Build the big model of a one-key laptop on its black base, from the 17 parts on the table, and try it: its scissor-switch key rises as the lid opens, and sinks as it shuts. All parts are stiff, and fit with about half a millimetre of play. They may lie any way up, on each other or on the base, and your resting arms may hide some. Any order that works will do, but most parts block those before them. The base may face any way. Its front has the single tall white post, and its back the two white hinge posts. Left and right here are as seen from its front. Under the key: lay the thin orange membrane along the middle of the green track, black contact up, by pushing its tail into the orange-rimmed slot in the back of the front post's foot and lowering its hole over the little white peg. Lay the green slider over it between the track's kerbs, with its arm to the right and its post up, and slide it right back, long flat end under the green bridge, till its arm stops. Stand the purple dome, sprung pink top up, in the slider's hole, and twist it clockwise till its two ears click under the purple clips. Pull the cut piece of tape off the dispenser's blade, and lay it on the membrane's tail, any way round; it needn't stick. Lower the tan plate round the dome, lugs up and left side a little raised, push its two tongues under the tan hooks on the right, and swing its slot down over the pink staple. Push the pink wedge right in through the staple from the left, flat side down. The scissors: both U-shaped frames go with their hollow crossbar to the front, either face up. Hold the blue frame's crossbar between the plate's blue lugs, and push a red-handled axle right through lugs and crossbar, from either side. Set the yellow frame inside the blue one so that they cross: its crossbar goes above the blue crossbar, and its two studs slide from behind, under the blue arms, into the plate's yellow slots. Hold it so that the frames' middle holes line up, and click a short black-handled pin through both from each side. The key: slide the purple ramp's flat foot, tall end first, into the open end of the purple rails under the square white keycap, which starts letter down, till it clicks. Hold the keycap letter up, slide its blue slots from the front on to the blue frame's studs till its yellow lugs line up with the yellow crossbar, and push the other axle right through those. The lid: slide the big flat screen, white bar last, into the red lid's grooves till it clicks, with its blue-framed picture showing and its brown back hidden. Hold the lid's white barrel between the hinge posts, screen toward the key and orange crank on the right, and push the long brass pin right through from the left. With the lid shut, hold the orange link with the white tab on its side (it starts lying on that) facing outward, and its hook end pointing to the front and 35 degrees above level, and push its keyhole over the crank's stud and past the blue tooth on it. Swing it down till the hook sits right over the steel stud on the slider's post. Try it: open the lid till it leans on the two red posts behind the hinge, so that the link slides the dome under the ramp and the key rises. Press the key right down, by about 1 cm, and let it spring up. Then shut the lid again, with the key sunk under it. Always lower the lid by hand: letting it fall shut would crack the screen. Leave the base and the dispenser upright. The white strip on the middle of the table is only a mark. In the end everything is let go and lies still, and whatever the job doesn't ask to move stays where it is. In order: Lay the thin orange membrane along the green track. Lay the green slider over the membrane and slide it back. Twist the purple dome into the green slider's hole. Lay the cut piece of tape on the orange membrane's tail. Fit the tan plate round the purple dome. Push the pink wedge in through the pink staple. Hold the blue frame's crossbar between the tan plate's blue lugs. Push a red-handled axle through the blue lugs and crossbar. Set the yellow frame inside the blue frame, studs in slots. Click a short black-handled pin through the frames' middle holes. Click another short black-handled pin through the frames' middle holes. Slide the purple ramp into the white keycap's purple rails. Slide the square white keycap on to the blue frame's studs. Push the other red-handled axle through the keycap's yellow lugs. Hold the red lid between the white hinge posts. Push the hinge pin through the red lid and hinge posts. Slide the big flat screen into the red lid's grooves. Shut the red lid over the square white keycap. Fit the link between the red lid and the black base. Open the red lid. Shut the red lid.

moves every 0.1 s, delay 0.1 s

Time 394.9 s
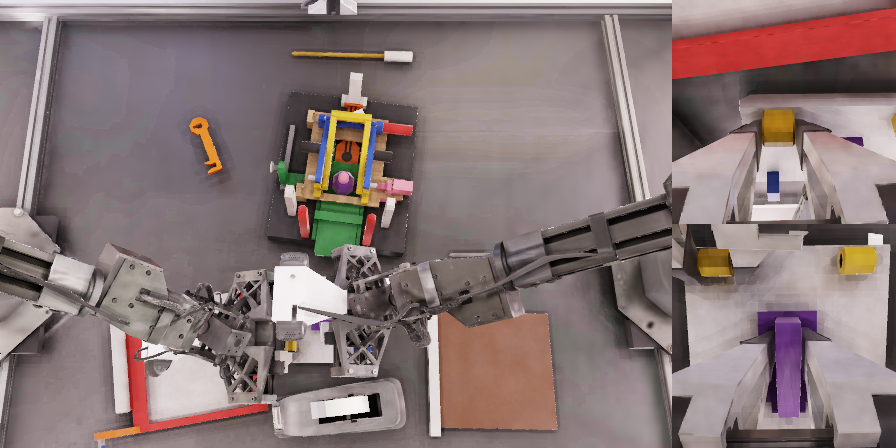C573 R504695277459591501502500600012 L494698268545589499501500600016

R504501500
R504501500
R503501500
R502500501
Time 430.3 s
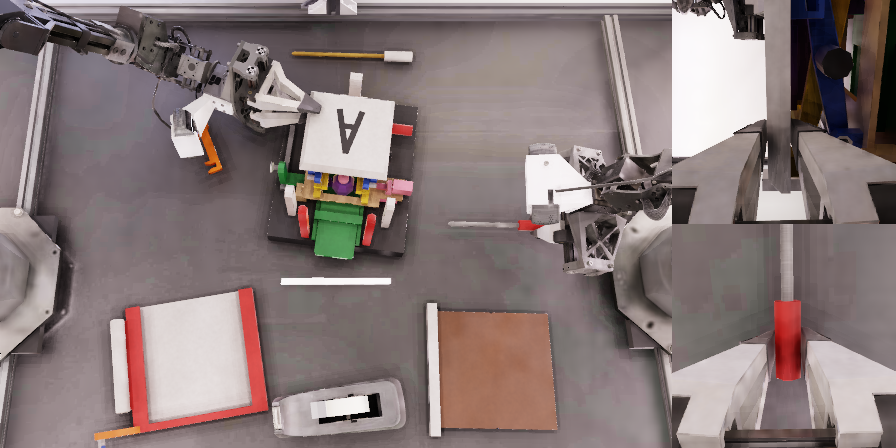C573 R574689308467594503507499600013 L502679341593501462498600497012

R491486532500504499490 L500503491
R491487532500504499490 L499502493
R490487534500504500490 L500502493
R488486535500504500490 L500502493
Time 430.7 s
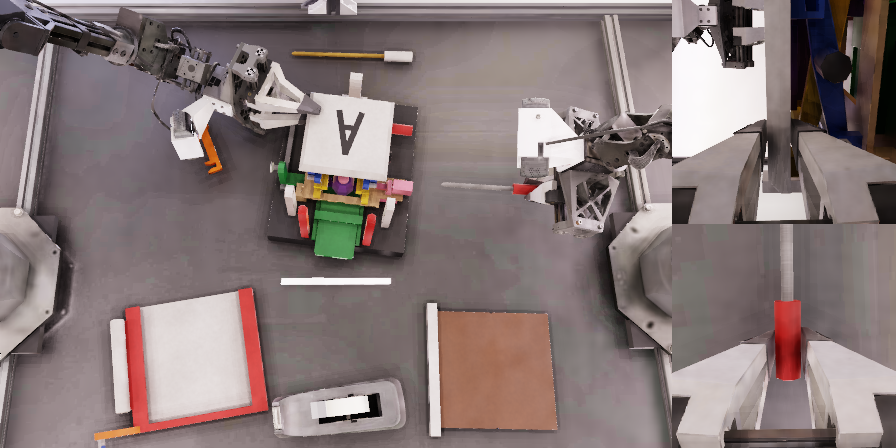C573 R571685318468595504510499599013 L502679341593501462498600497012

R489489529500503500490 L500501494
R486493528 L499500496
R482496525500501501490 L499500498
R485497520 L500500498
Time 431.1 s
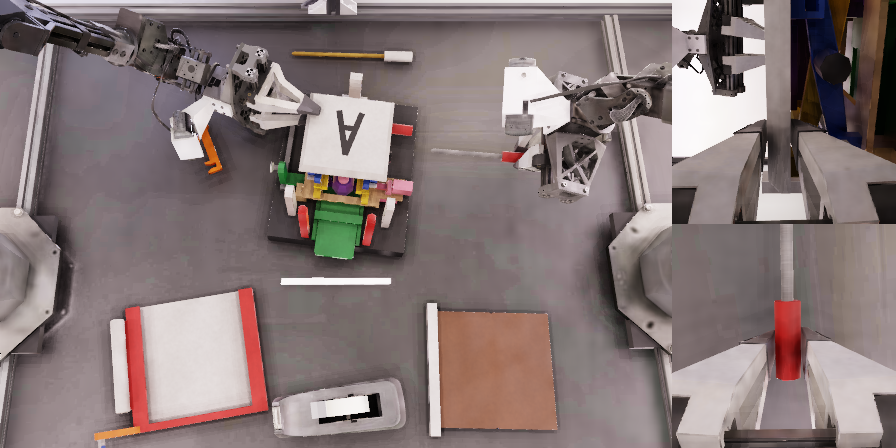C573 R567683328469595505513499599013 L502679341593501462498600497012

R485498517 L499500497
R486501515 L500500497
R486500514 L500500497
R488499511 L499501497
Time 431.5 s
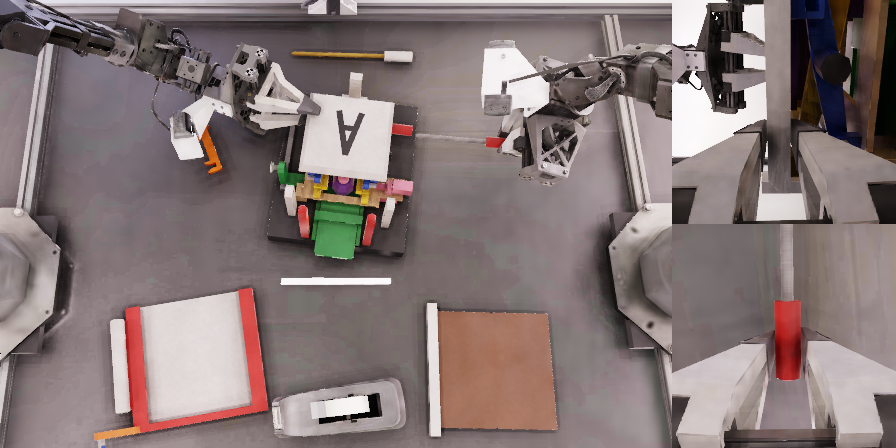C573 R563683332469595504513500599013 L502679341593501462498600497012

R490499509 L499500497
R491499509 L500501496
R491499509 L500500497
R491499508 L499500497
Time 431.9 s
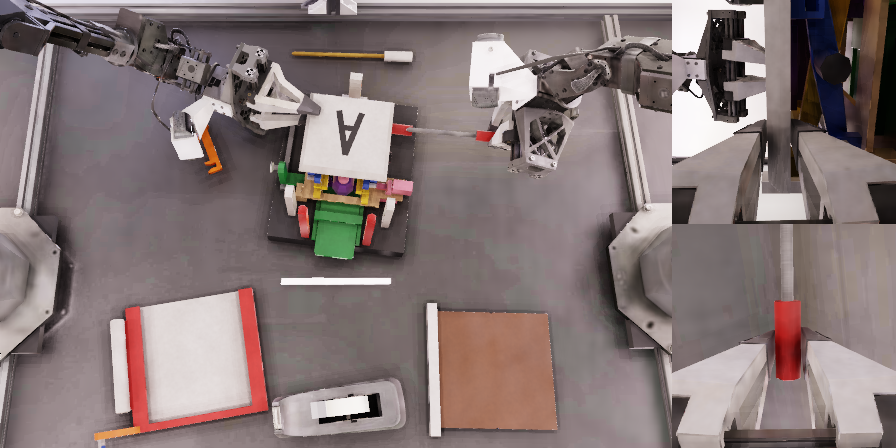C573 R561684334469595504513500599013 L502679341593501462498600497012

R493498507 L500501496
R495498505 L500500498
R497498504 L500500496
R498498501 L500500496
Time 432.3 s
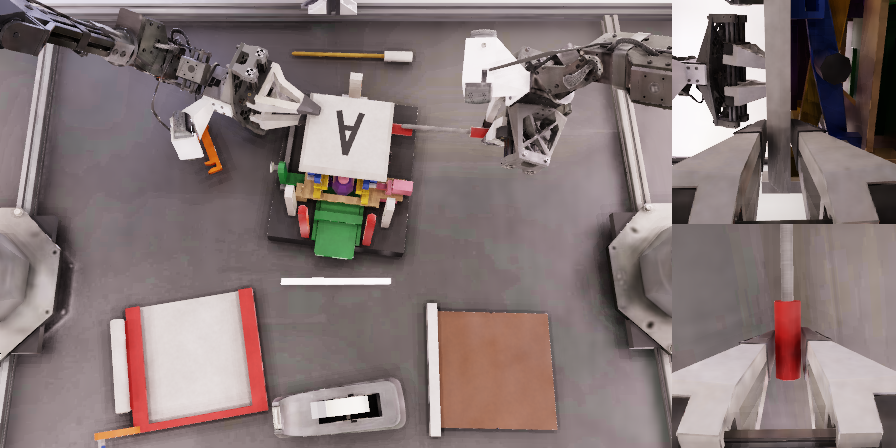C573 R559684335469595504514500599013 L502679341593501462498600497012

R499497499 L500500497
R499496500 L499500497
R499497499 L500500496
R500498499 L500501496
R500498499 L499500497
R500498500 L500500496
L500500497
L500500496
R500498499 L499500497
R500498499 L499499497
L500500497
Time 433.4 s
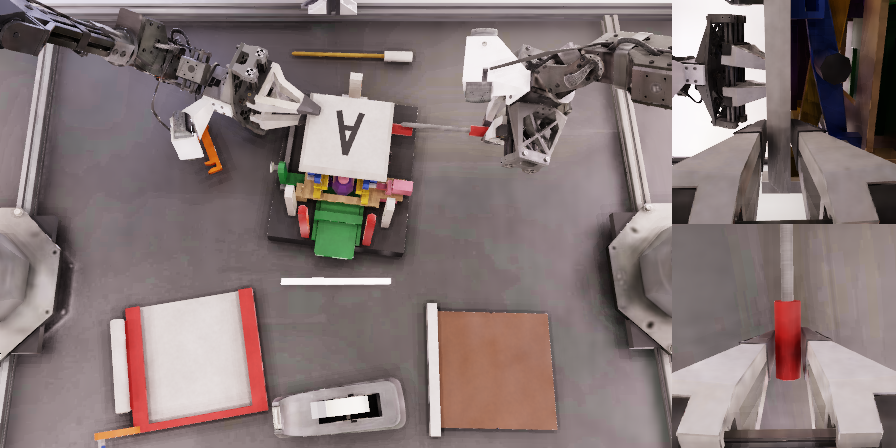C573 R559684336468595505514499599013 L502679341593501462498600497012

L500500497
L500500497
L499500497
L499500497
L499500497
L500500498
L501499496500501499490
L503498496500502498490
L502499496500503499490
L502500496499503499490
